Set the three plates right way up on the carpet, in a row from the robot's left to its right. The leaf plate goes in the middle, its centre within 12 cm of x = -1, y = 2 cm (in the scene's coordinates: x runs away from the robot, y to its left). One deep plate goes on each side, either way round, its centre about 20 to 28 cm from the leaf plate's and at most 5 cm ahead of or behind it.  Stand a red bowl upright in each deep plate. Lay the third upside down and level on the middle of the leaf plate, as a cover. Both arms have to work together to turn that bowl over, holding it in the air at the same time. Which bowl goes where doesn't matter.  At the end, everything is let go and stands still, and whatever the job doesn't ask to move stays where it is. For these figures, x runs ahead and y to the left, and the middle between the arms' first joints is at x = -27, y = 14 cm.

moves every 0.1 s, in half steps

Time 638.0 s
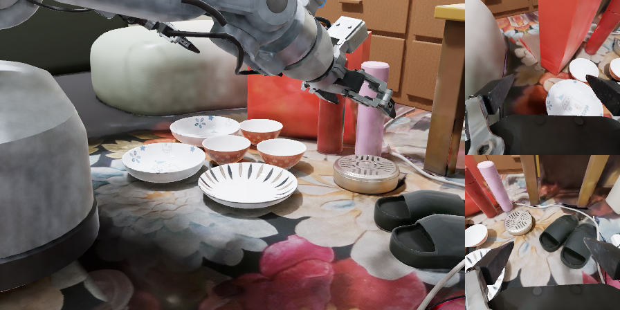C521 R549557440563558552564500423102e424492359 L479557588580557515520497402101e342499530

R486506506500502504500
R473510514500502509500
R444520529503504517490
R424528539504506524490
R396536555505508531483
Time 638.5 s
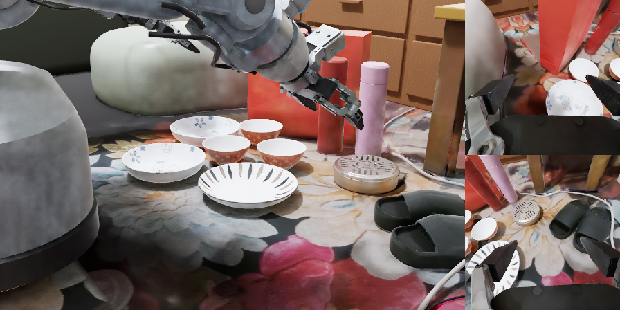C521 R537562445556566550559510420092e419493361 L479557588580557515520497402101e342499530

R386538558505508536488e468498511
R379540564507508537482e474496508
R380542560503508535488
R377542563504508538483
R379540564506510538488e506496492
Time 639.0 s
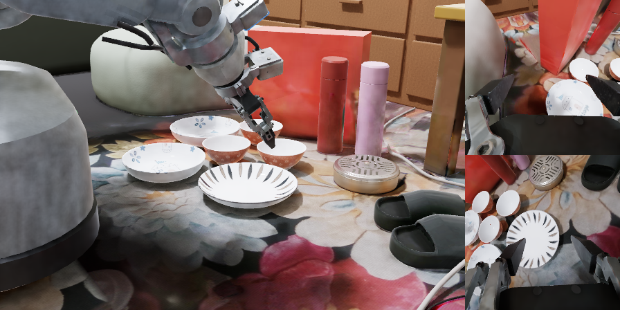C521 R507573459536580549544532416067e411494366 L479557588580557515520497402101e342499530

R380542560504508538482
R378544561502506537488
R382542561505508536483
R381544558505508536488
R388550557502510537484e496520527
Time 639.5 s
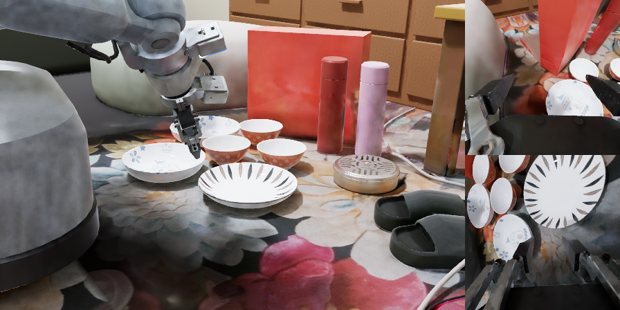C521 R477584474512586550523546414043e411496368 L479557588580557515520497402101e342499530

R397552557502510537490e502524532
R427552551504506529490
R444554542502506523495
R471542528501504516500
R486532520501502512500e549516495
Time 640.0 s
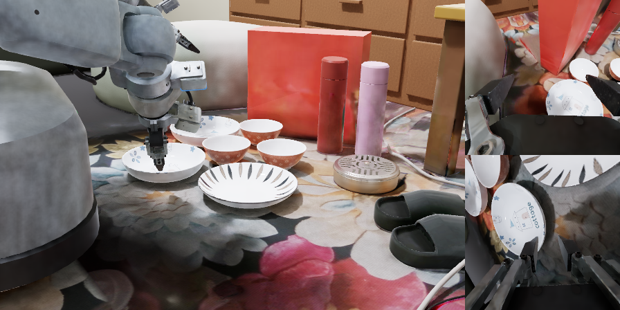C521 R462595485496585552507552415032e411501376 L479557588580557515520497402101e342499530

R500518509e551508482
R501508498
R495500502
hold
hold
R498512513
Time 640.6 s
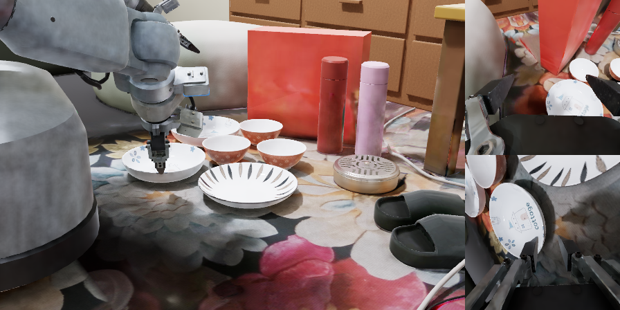C521 R462597485495586551507552415032e418502375 L479557588580557515520497402101e342499530

R500526522
R501542534e549522514
R502554538e561524516
R500546524
R496530513
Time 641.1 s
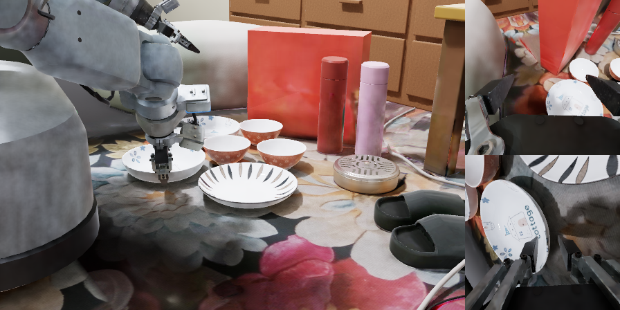C521 R462606492495586552507552415032e425506378 L479557588580557515520497402101e342499530

R497514505498500499468e528504498
R500504504500500500468e525500494
R502502501500498500479
hold
hold
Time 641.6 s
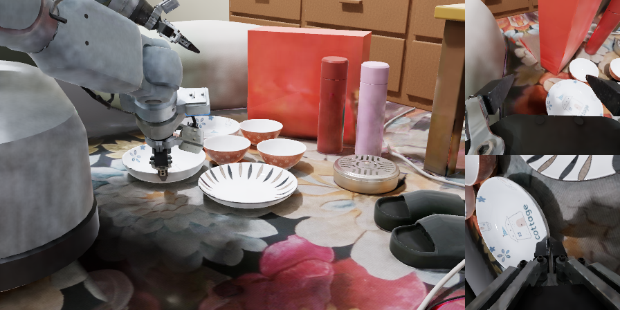C521 R462607493495586551507552415005e429507378 L479557588580557515520497402101e342499530

hold
R501494498
R500486496
R505468485e525484467
R514452480e536476453
R538444463502502496496
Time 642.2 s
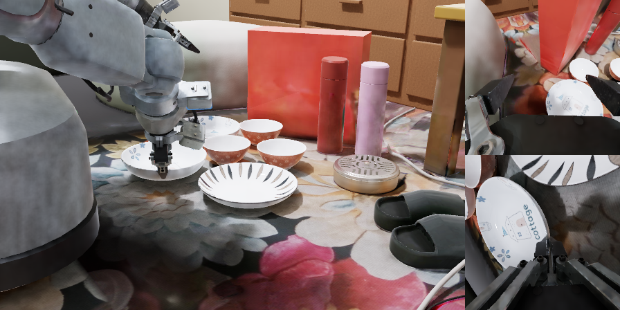C521 R462604488495587550506550414005e432504372 L479557588580557515520497402101e342499530

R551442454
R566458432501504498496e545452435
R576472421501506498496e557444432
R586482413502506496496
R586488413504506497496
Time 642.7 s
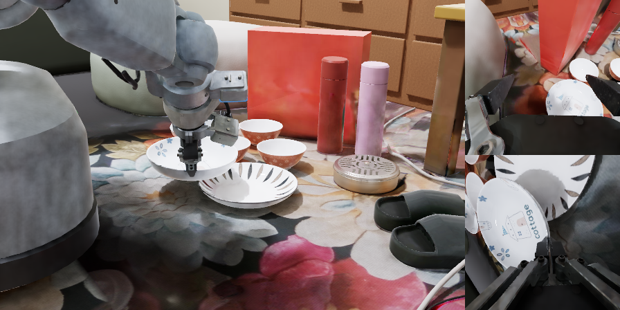C521 R480594469498586552503552414002e443491357 L479557588580557515520497402101e342499530

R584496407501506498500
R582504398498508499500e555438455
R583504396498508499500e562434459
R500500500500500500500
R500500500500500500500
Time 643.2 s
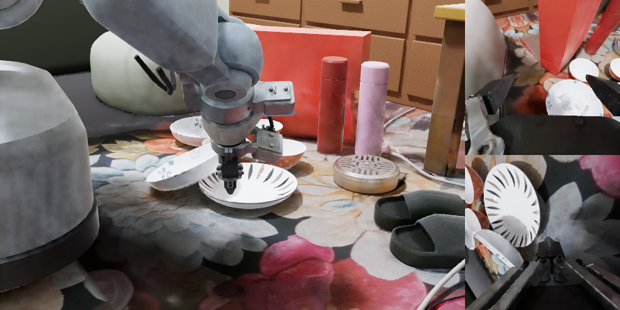C521 R493594453500585552499552415000e452480349 L479557588580557515520497402101e342499530

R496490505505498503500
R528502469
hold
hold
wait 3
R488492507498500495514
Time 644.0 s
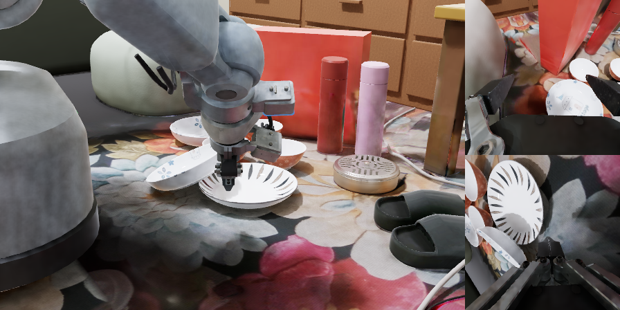C521 R495594451500585552499552415000e452480348 L479557588580557515520497402101e342499530

R476486513496498489507
R445468527493494481512
R426456538491492473506e472484484
R407450555491490472517
R405454559491490469513
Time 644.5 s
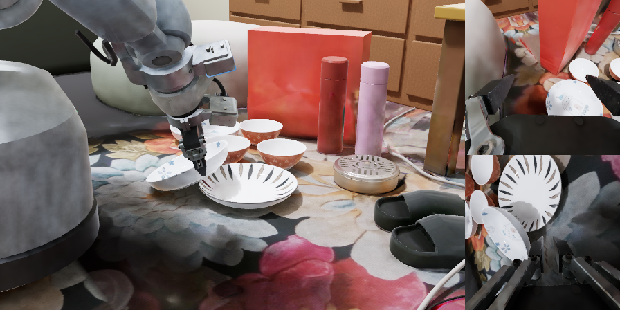C521 R482587458519588544516541410019e445479347 L479557588580557515520497402101e342499530

R424474557494494475514
R444496548497496483508
R480514528496498489505
R494522517
R507516503
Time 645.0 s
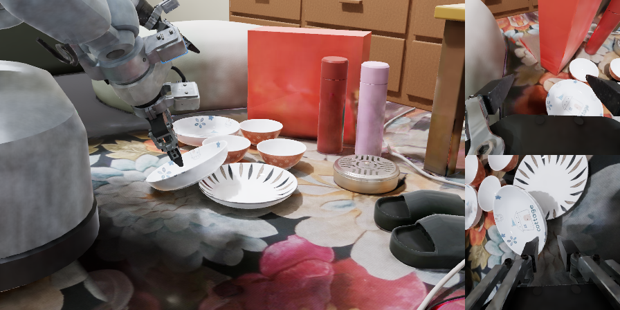C521 R473586467528586543523537410030e438486351 L479557588580557515520497402101e342499530

R505508498
R501504498
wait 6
R504512511498500495500
R508522521497500492500
R511540532496500494500
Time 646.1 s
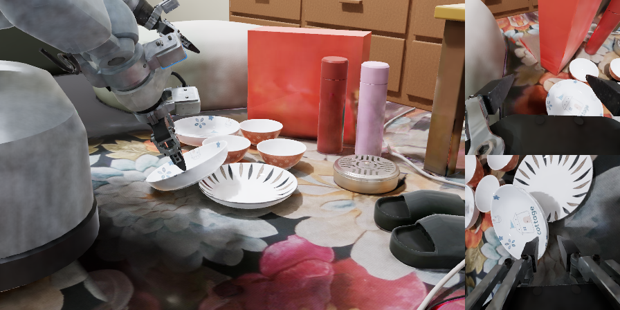C521 R475590471531586541524535410030e437490355 L479557588580557515520497402101e342499530

R519554534496500494500
R516544523
R509530509
R506514501498500499470
R502504501500500500470
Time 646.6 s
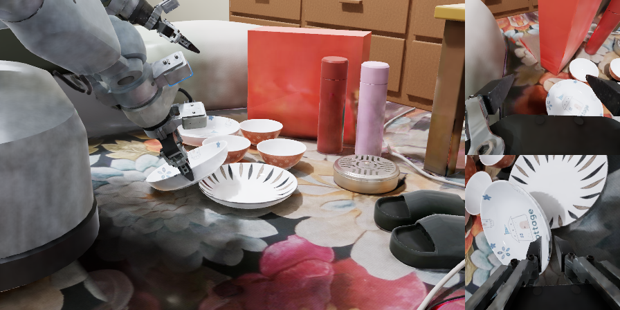C521 R477598475533586540525533409012e436496362 L479557588580557515520497402101e342499530

R498500499500500500480
hold
hold
hold
R501490503
R501482503
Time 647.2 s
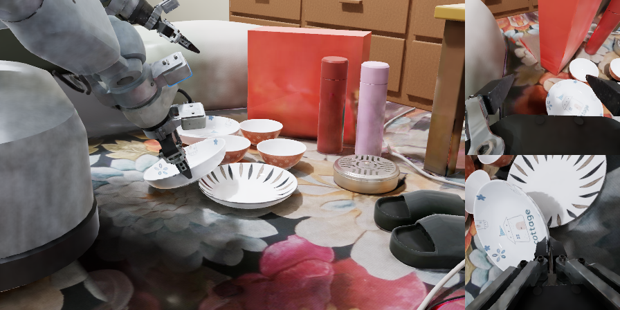C521 R477598474533586539525532409005e437496361 L479557588580557515520497402101e342499530

R504462502
R504446500
R517436488505502504496
R526436477505504507496
R552450452506506510496e518450453
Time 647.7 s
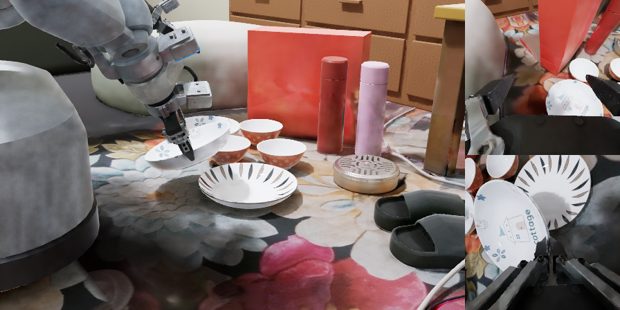C521 R480586470529587540522535409005e440489354 L479557588580557515520497402101e342499530

R563464437508506515496e524440450
R578482416507508517496
R585490410509510518496
R589496403507510517496
R589500398507510519496
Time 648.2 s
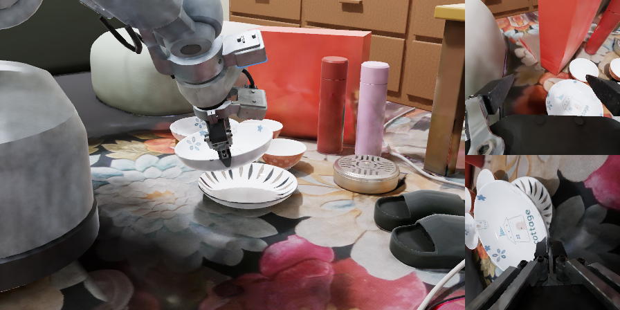C521 R497582449516587546508546411005e449472343 L479557588580557515520497402101e342499530

R586500399507510519496
R587502397507510519496
R582510402506510516496
R582518408505508513496
R575530418502506510496e540494508
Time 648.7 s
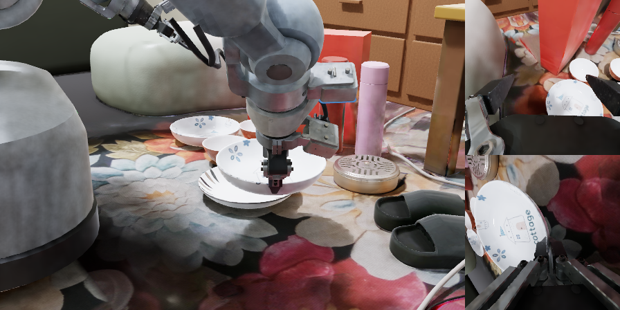C521 R515585427505586551495551414005e458464341 L479557588580557515520497402101e342499530

R569538425500506504496e543504512
R557550432
R550558437
R545552448
R544542455e536518522
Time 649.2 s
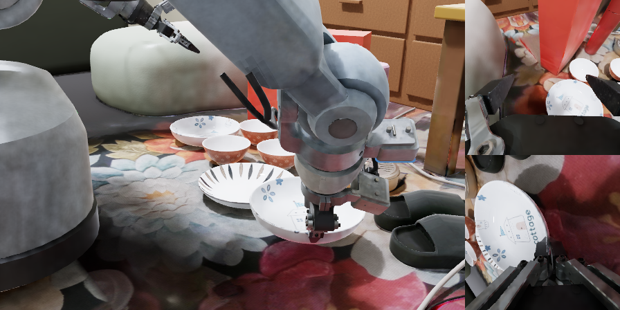C521 R526597412504586551493551414005e464470345 L479557588580557515520497402101e342499530

R533528469e541502515
R525518476
R512508488
R508500497
R505496504
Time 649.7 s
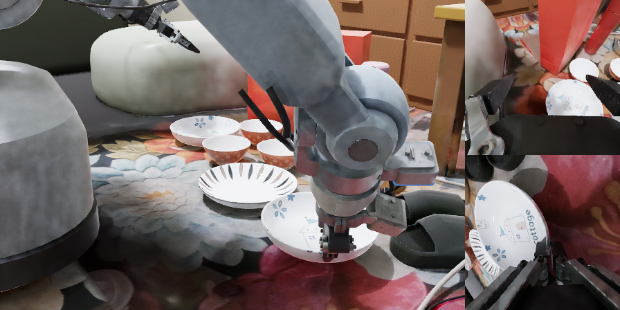C521 R530601408505586550492550414005e468471347 L479557588580557515520497402101e342499530

R505496504
R505496504
R505496504
R505496504
R503496504
R503498504
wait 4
R505510498496500500496 L500504491504506502500
R509524495491500500496 L499508479509510504500
R506526496491500500496 L497518456515522510490
R501520498e523496507 L497526437520530514490
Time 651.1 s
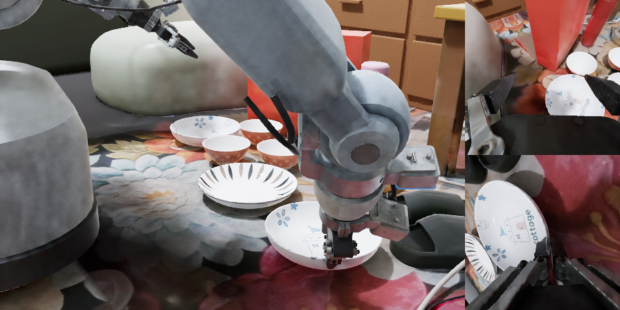C521 R531605408505588547492547412005e469473349 L479560583579560512510507401096e341497534

R499510497498500499520e526484501 L496532420527540517482
R501502494498500499520 L497536405531548519488
R498494490497500501516 L497538401533550520482
R495488487 L496538398533550520487
R493472477e515454483 L497536399533550520481
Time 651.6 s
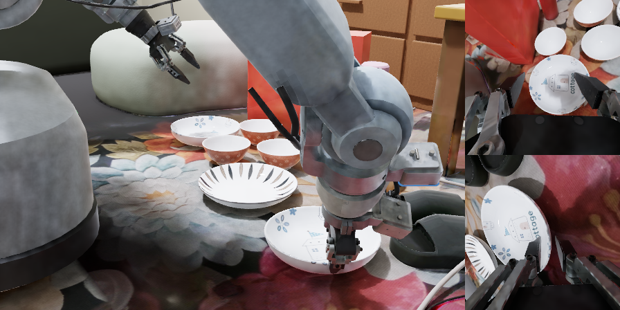C521 R532603408505588547492547412023e472470349 L477569564571571501471531410073e339490546

R491460469e516438476 L498534402533548520487
R491452467 L499536400533548520482
R489452472 L499536395533550520488
R486466478 L500534398533550520482
R491476482 L499534400533550518487
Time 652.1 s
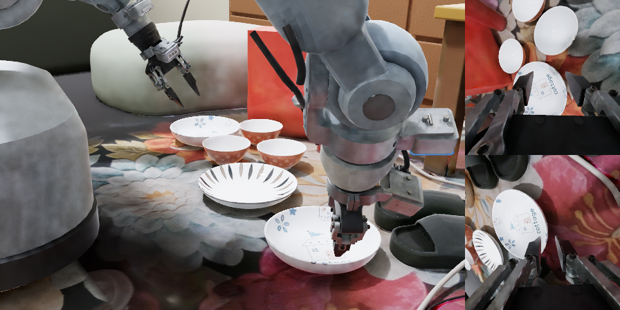C521 R531591401505588547492547412023e474456343 L475580538554584499427546449046e351491560

R493490492 L505538411532548517484e567540508
R495498493 L508546419529546518490e571548490
R495502497e513488502 L512548442524536516490
R495504497e513488502 L513548460520530514494
R494504495 L512538484514520509500
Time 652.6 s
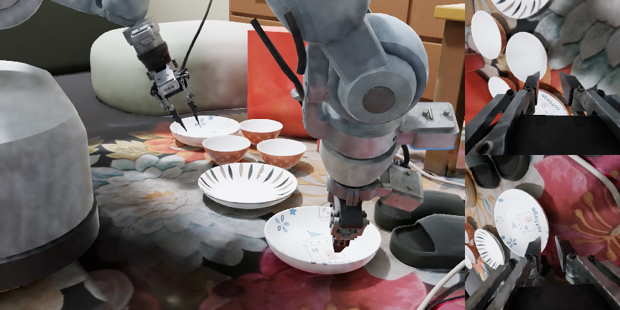C521 R531590401505588547492547412023e476453343 L477590524542591503411542485030e366499560

R495504496 L512530493507512503500e515524469
R496502494 L505516503504504502500e499518471
R496502494 L498508499
R496504494 L498502504
R495504496
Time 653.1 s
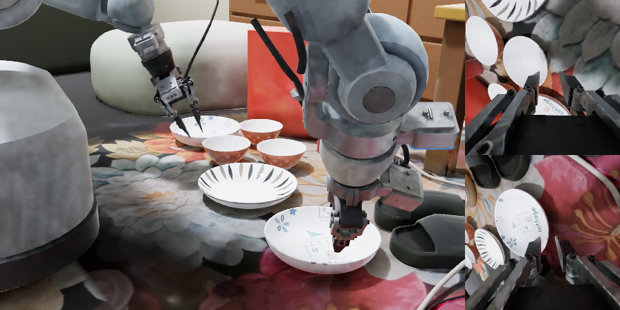C521 R531590401505588547492547412023e476453343 L478593523541591504409541491029e368503556

R495504496
R495504496
R496504494
R496504494
R495502496
R495502496
R495504496
R497504496
R495504496
R495504496 L507514499
R495504496 L516528499
R496502494 L526546501
R496502494 L529556500e525528461
R497502496 L520546501e515522465
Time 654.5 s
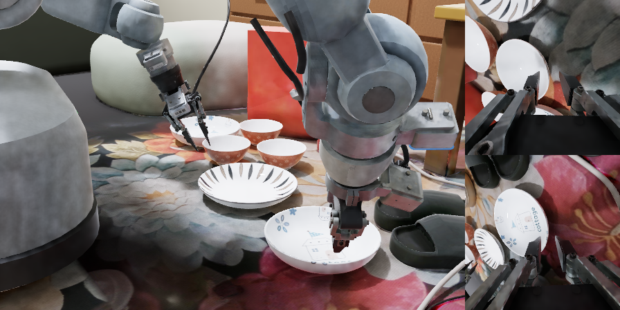C521 R531590400505588547492547412023e476453343 L483602523541591503409541491029e372506552

R497502496 L511528505
R497502496 L503512508502500501471
R497502496 L505502504502500501471
R497502496 L505496503501500498482
R497502496 L500500500
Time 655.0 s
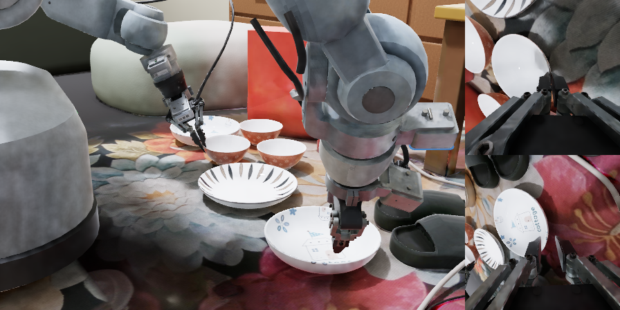C521 R531590400505588546492547412023e476453343 L484605523541591504409541491003e373508549

hold
hold
L498496499
L498490499
L497474496
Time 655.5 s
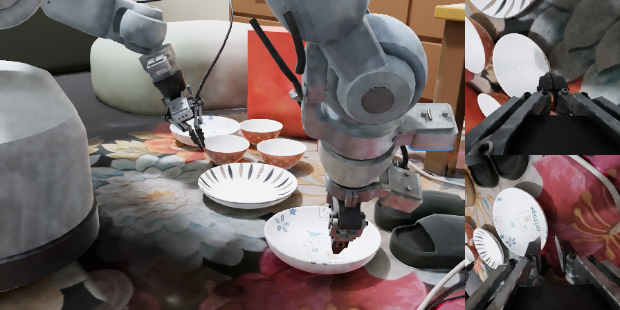C521 R531591400505588546492547412023e476453343 L483604523540592504409540490003e372507550

L501460494
L504450491e488500492
L505448489e485502489
L505458489
L506466492
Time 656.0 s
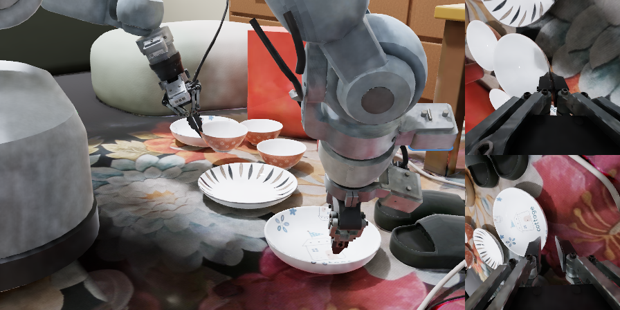C521 R531591400505588546492547412023e476453343 L483594521540592503409540491003e370507549

L505480498
L505490503
L505494503
L505496503
L505496503
L505496503
L505496504
L505496504
L504496502
L504496502
L504496502
L504496502
L504496502
L504498502
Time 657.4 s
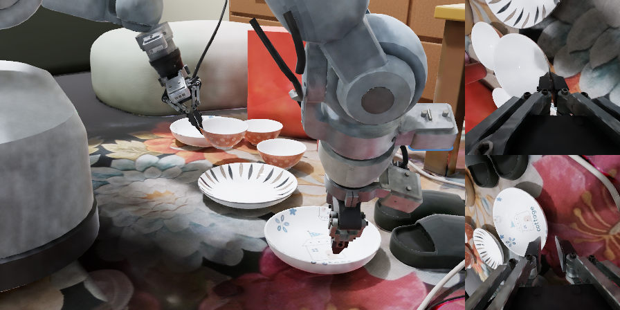C521 R531591400505589546492547412023e476452343 L483593521540591504409541491003e369507550

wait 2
L501494498493498501498
L500488496487496500498
R493494514504496495500 L498478490473492500498
R489488528508492493500 L493472483463490502498
R471476560519484489506 L495460487452486503498
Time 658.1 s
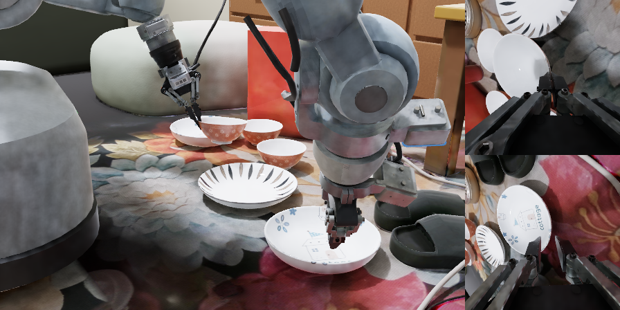C521 R530590402506587548495549413023e476452343 L482589518539591489409536479003e367505550

R462464584526478483506 L493454481443484504498
R446456603530472479510 L494454486443482504498
R439448617535466477507 L490458484443482504498
R436444625537466478510 L490458484442482505498
R440446624536468475507 L489458481440482505498
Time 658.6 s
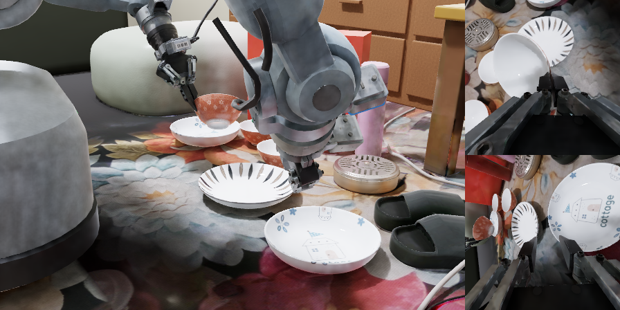C521 R517577429506567574532569435037e475452342 L481574510542572445414511450003e361504548

R439446624536466475510 L492458480440482505498
R439444624538466476507 L487462481439482506498
R446442623539468474511 L490462480439482506498
R447442623539468474508 L490462480439482506498
R447444621536466475510 L491462478439482506498
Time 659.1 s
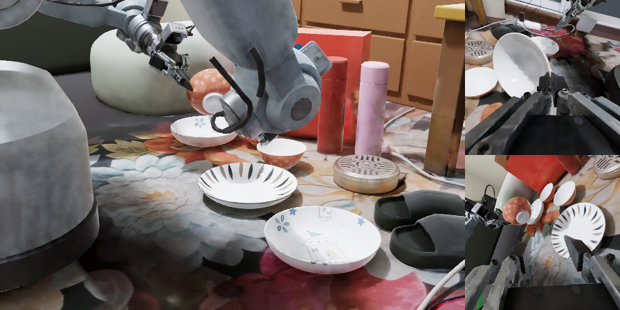C521 R501563459492540591563573474052e473464346 L479562504550536421423476441003e359506540

R451446621537466473507 L489462477440482505498
R463456604534472476507e494578541 L490466480447484504498e492502485
R468468589529476481500e494574544 L490472484455488505498e492496498
R487482560520484485500 L489486486469494505498
R496492540514490489500 L492490485479496503498
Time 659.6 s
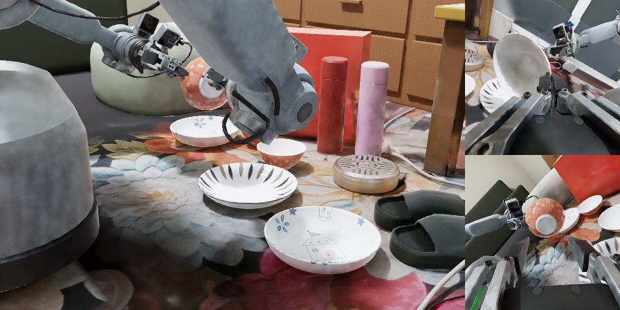C521 R491555480476520595577564506059e473479355 L477554501558507419430453446003e358507536

R500498518507496495500 L496494489488498501498e496496505
R501500507 L498498495e497494512
hold
R504498502
R501496503
R501496503
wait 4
R496500513
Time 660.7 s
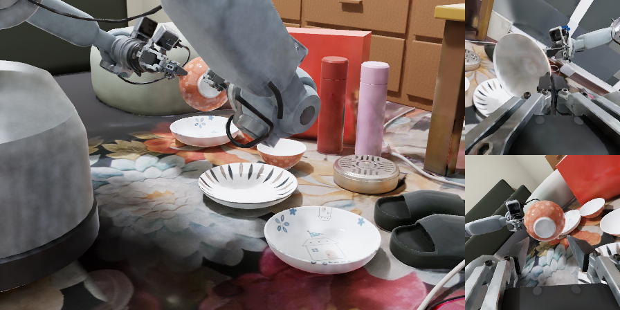C521 R491556482475518595578561509059e473482357 L477553500559503419431450448003e358507536

R489504523504504500500
R479508543506508501500
R470514554505510503500
R472510553504506502500
R479508543
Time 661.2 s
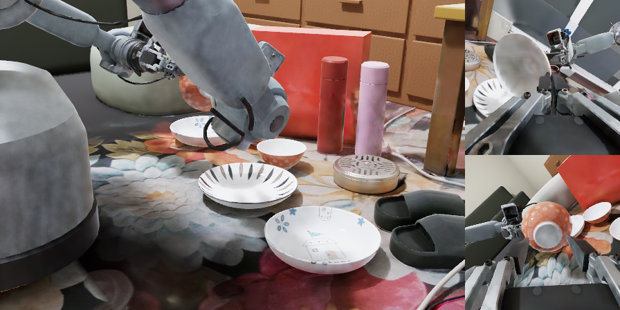C521 R487557494481514597579561507059e470488361 L477553500559503419431450448003e358507536

R492504527
R497502516
R499502506500500500460
R499502502500500500460
R498502499500500500460
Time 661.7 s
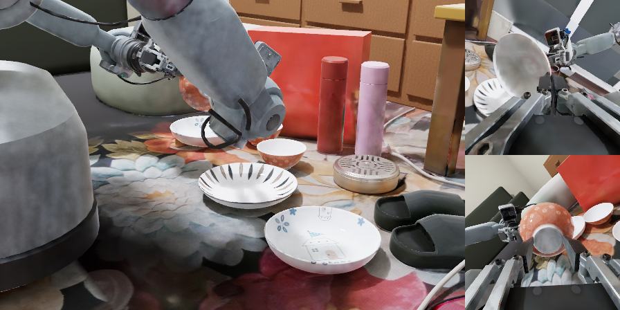C521 R486558496481514597579561506045e470489363 L477553500559503419431450448003e358507536

R496502500500498500460
R496502500500498500460
R496500500500498500460
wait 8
L500500500500500500525
L500500500500500500525
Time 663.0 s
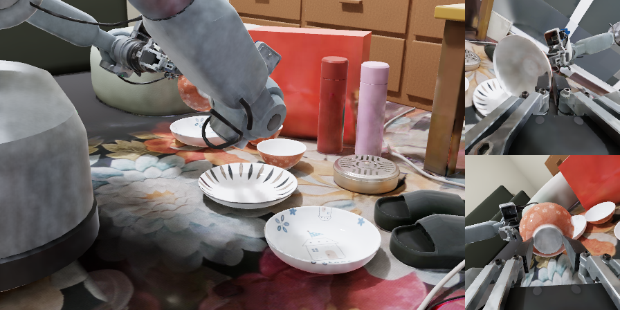C521 R485558496480514597579561508045e471489363 L477553500559503419431450448014e358507536

L499500502500498500520
R508498502 L499502502500498500505
R506498501
R506500501 L498504504
R506500501 L498504504
R506500501 L492502512
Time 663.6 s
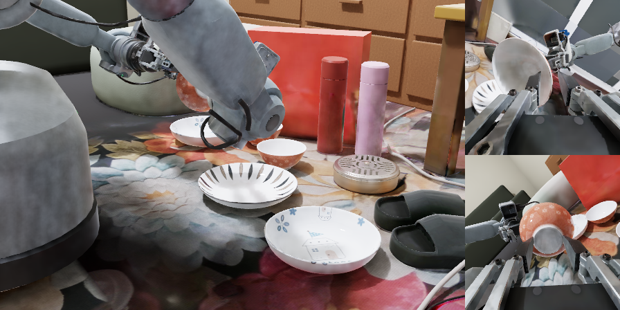C521 R485558497480514597579561508045e471489363 L477553500559502419431450448026e357506537

R507500499 L488502521
R511504496494504499490 L474496536e483478541
R512506494487506500490 L463490549e475468552
R514512489473506500490 L456490550
R518516486465508499490 L461480544
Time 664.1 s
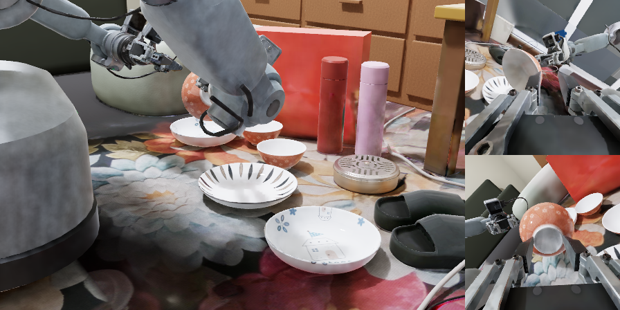C521 R488562494484529594578562494045e472486360 L470550510560502420431450447026e353501544

R526518483454510498490 L474480536
R527520484447512499490 L482484524e486470544
R531516486445512498490 L489492508e493472543
R531516486445512498490 L492504498
R532518484445512498490 L498502495
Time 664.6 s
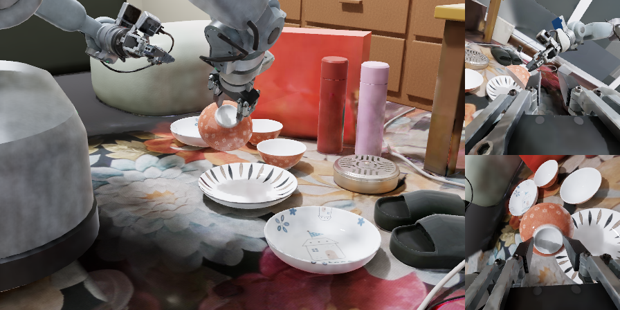C521 R496572488494572569575549455045e477479358 L466548514560503420431450447026e350496551

R534520485445512498490
R535520488445512498490 Le502488523
R537522487444512497490e622480583 Le504484529
R536532484444508496490e624478602 L496504498
R533544482444508496490 L499502497
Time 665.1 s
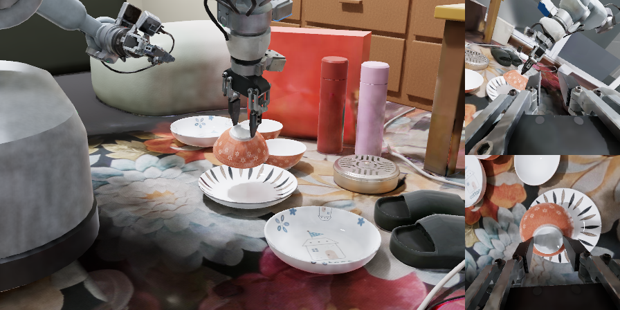C521 R503580483499597525568519429045e495481376 L466547514560503420431450447026e350494555

R523550484453508497490
R518546491463506498490e544510594 Le504490520
R516536490474506499490e539494567 Le504488524
R517526493482504496490
R512514494492502498490
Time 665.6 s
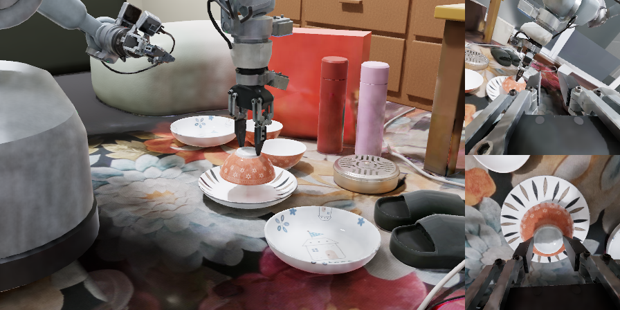C521 R505589482500600500564500423045e504484394 L466547514560503420431450447026e351493557

R504506495e507494508
R506502496e508492502
R506500496
R504500497
R504500497
R504500497
R504500497
R504500497
